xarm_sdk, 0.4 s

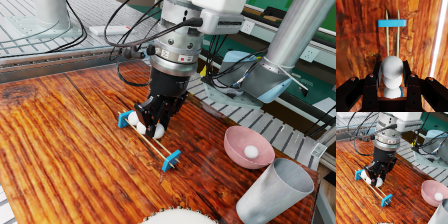R 501 54 72, 0 0 -100, 100 -2 0, 36. Camera 753 242 364, -66 -45 -60, -67 71 21
arm.set_servo_cartesian([501.4, 54.3, 71.7, 179.7, -0.2, 88.7])
arm.set_gripper_position(348)

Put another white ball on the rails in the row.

arm.set_servo_cartesian([502.2, 48.8, 51.0, 179.7, 0.0, 89.3])
arm.set_gripper_position(349)
